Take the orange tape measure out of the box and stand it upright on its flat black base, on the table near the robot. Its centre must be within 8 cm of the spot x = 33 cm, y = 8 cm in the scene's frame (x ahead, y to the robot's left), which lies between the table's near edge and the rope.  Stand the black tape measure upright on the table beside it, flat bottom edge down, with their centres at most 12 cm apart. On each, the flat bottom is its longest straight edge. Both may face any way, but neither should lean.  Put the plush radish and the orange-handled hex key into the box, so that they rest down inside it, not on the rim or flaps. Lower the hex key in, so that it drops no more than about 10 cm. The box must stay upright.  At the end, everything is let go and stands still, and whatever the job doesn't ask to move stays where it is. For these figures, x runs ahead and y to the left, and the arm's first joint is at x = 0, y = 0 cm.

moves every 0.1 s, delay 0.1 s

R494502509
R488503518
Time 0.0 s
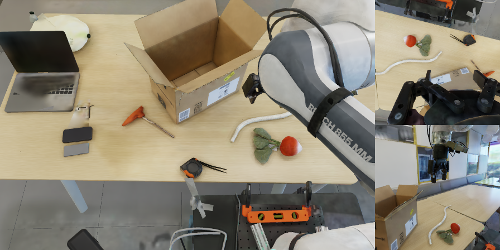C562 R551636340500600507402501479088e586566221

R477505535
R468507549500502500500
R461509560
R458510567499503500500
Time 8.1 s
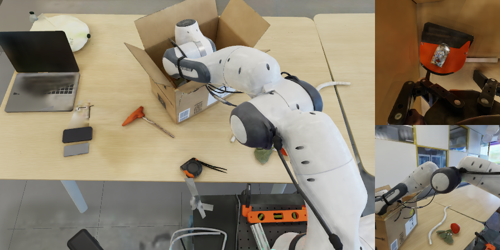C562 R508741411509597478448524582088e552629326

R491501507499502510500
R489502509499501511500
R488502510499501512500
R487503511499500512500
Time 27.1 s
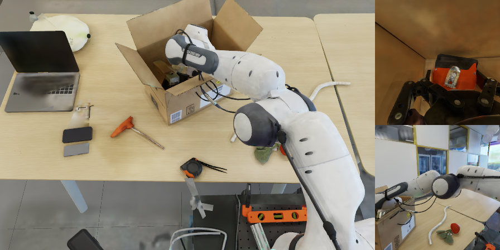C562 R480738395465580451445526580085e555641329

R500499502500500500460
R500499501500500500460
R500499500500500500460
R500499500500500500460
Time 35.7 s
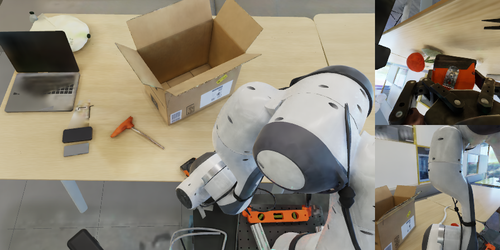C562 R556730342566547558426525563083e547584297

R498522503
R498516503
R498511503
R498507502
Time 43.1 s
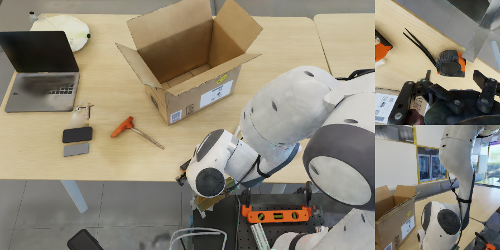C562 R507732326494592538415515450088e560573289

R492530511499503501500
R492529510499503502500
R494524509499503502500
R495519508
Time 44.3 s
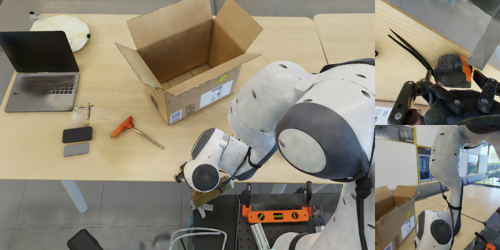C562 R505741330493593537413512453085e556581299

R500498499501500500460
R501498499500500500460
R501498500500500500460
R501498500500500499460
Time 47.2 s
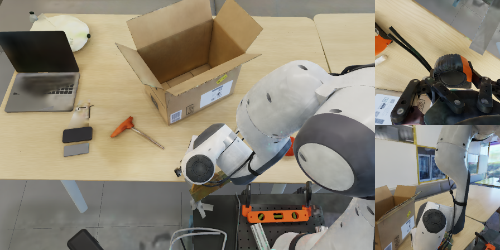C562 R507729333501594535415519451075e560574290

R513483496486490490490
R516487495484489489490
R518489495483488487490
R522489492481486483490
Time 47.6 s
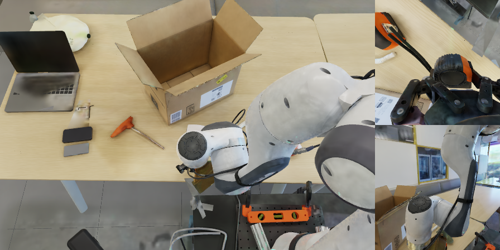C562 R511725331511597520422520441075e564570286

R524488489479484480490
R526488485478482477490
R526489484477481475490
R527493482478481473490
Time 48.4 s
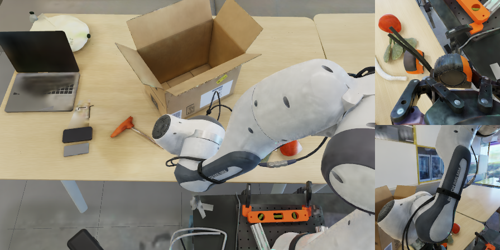C562 R534718318561579492462521410075e560574290

R506525538487483466490
R501532555490484465490
R497537565492484464490
R495538562494487469490
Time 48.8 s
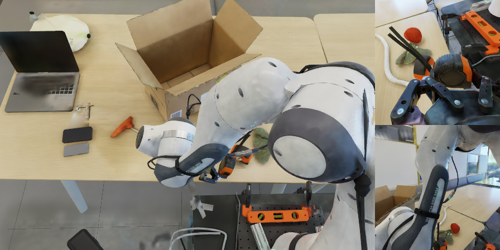C562 R538720328585552498487519403075e548589301

R494536555496489473490
R494528539498493482490
R494519526500496490490
R494512518501498495490
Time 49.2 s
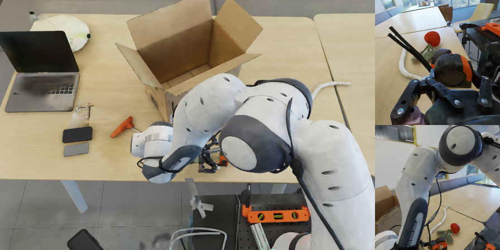C562 R538727338594533504499515401075e537606308

R495506515
R497505514
R498506513
R500508509
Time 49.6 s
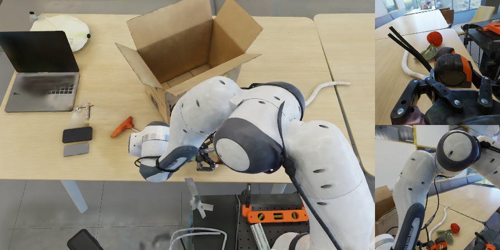C562 R537727340595531505500516401075e536609309

R501508505
R501506502
R500503501
hold
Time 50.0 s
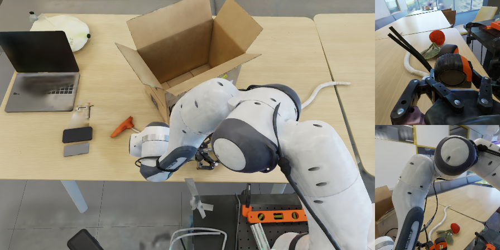C562 R537729341595530506501516401075e535612310

R500498500
R500497499
R501498499
R501498499
R501498499
R501498499
R501498499
R501498499
R501503499499500501490
R501509498
R501514498498500502490
R501520498498500503490
R501525498497500503490
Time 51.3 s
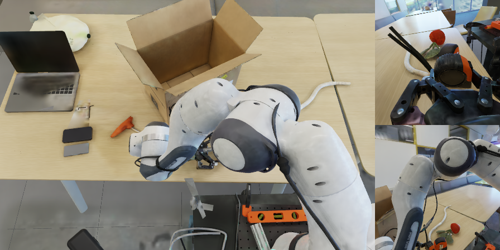C562 R537730342595530505500516401075e535612310

R501528499497500503490
R500524499497500503490
R499519501498500502490
R498514502
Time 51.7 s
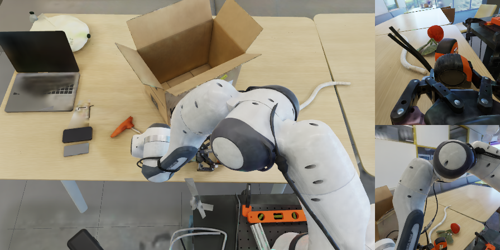C562 R538734340595532504500514401075e535614311

R497512503
R497511503
R497511503
R498510503499500501514
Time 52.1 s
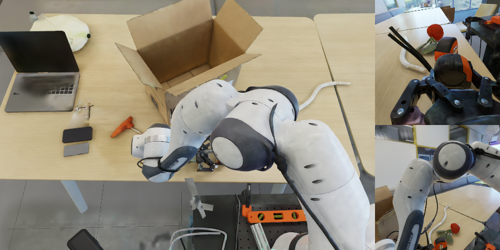C562 R537735341594532504500514401075e535615311

R499507502499500501513
R500505502499500500513
R500502501499500500506
hold
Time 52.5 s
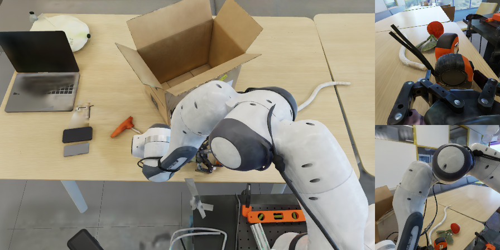C562 R537737341594533504500513401088e535616312

hold
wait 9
R492491499
R485483498
R474471496
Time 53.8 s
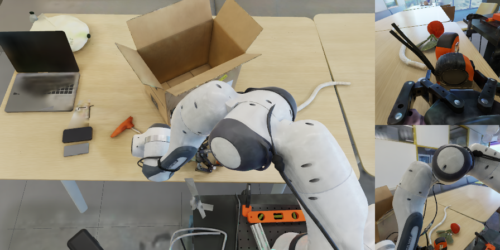C562 R537737342594533504500513401088e535616311

R467460494
R457454493501499501494
R450453493503498503494
R441457495506495505485
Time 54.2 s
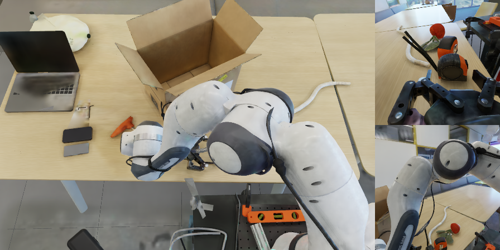C562 R525728342593536507502515401081e532614308

R435461496508493506489
R431466500509491508480
R429470505511490508488
R431475517512489509480
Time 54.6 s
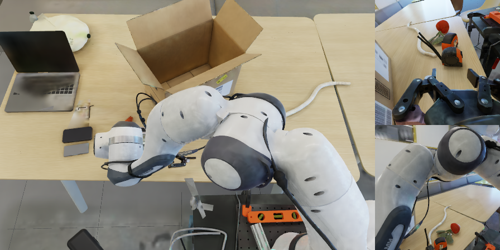C562 R503720342588544519509523403059e527611301

R433479527513488510490
R437487539513488510481
R440495548512488511491
R445503556511488511484
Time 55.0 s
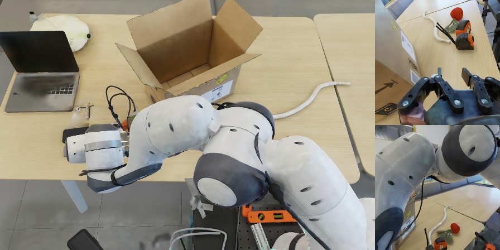C562 R483714351578550537519537409039e523612296

R448507560510488511492
R452511564509488510488
R455513565509488509495
R464518567508490508495
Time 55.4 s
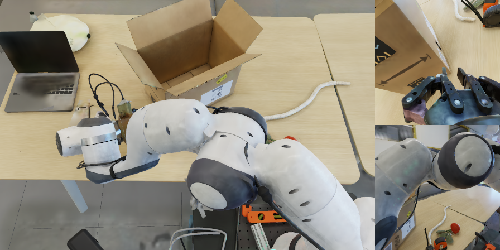C562 R470715367567555550525547415028e521617296

R472523568507492507500
R484523561506494505500
R493522554504496504500
R504516537503498502500
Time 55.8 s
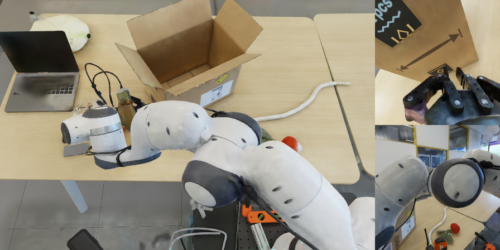C562 R463722388557555560529555422025e520627299

R511509524
R514503513
R514499507
R515498504
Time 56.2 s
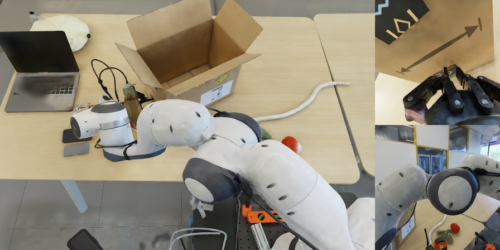C562 R466725394557555561529556422025e521631302

R518497502
R520496502
R522494502
R523494502
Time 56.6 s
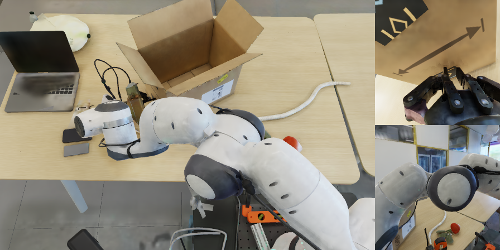C562 R468726395556555561530555422025e522629303

R524494502
R520494501
R516494499
R512495498
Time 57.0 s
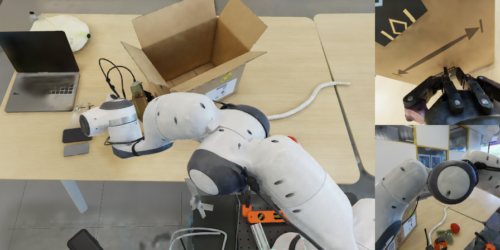C562 R472725395557555561531555422025e523626304

R510495498
R509495499
R509495500
R508495500
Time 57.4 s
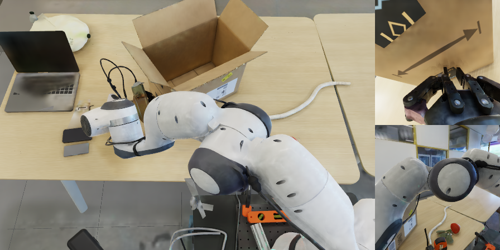C562 R473725395556555561530555422025e524624304

R506497499
R504499499
hold
hold
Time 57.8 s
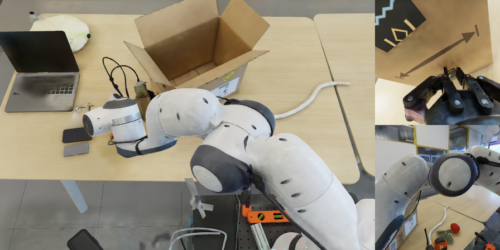C562 R475724395557555562529557423025e525622304

hold
R498501500
R498501500
R498501501
R498501501
R498501501
R498501501
R498501501
R487500498498503505500
R475499495497506509500
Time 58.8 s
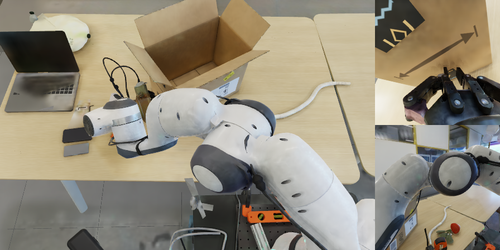C562 R475724395556555562529557423025e525622304

R464500486492513516500
R458503478487519521500
R458507471483523524500
R463510468480525525500
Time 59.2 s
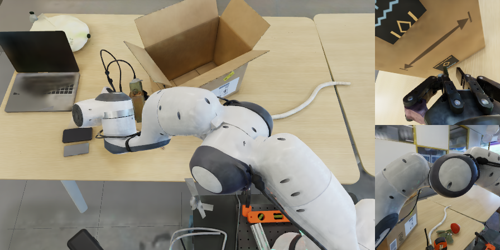C562 R463722390551570550509554416025e525624304

R467512465479526526500
R469512464480527526500
R469510461483527527500
R467507459485526528500
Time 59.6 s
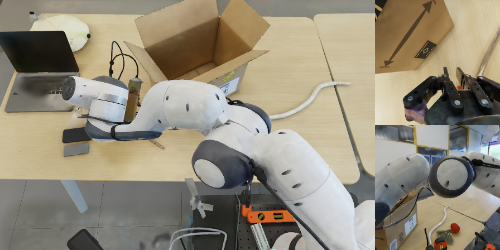C562 R454723382541587528479539410025e526625306

R471505462489523525500
R479501463491520521500
R492498472494513513500
R500496479495508506500
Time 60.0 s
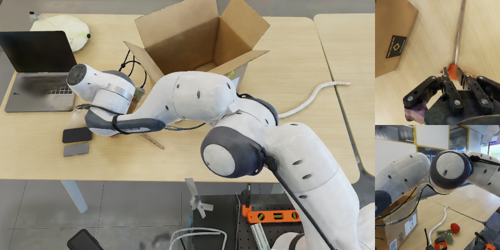C562 R443725374520597513451522415025e530623310

R505495485496504502500
R505496488497502501500
R505497490497502501500
R505497491497501501500
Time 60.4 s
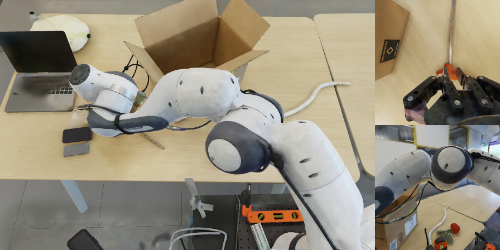C562 R443725371518598511447519417025e532620311

R504497494
R503497497
R501498498
hold
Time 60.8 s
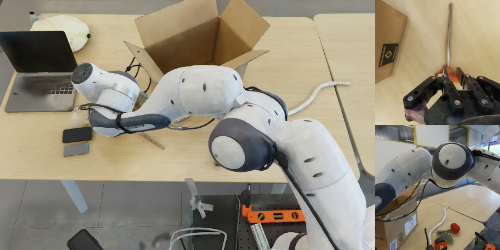C562 R444724369517598509446517417025e533618311

hold
hold
hold
hold
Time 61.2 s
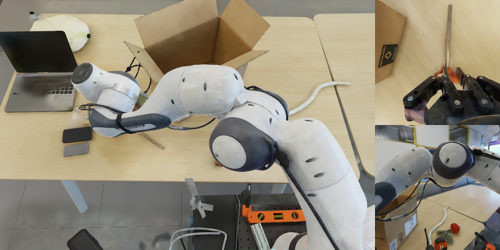C562 R444724369517598509447517417025e534617311

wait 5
R501511501499500502500
R504520501499500504500
R507530501498500506500
R510535500497499507500
R511534500497499506500
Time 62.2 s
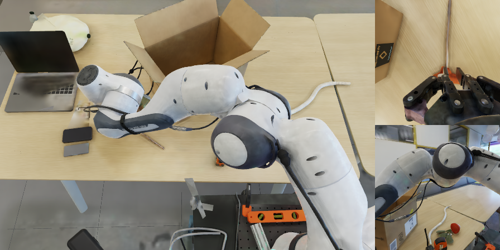C562 R445730369512599508446513417025e535618313

R510530499497499505500
R508524498498499505500
R505520498498498505500
R505519498498498504500
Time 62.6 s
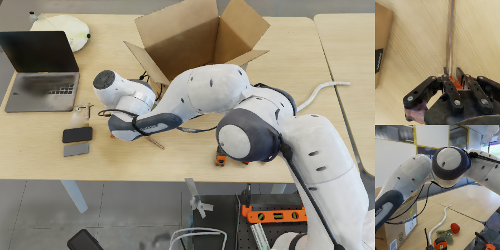C562 R447737369507600505445508417025e538619316

R505519498498498504500
R503514499499498503500
R502510499499498502500
R501505499
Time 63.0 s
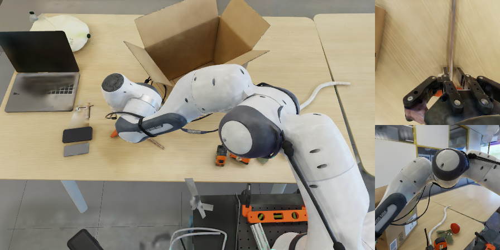C562 R448742369503600504444505417025e540620317

R500503499
R500502499
R500502499
R500502499
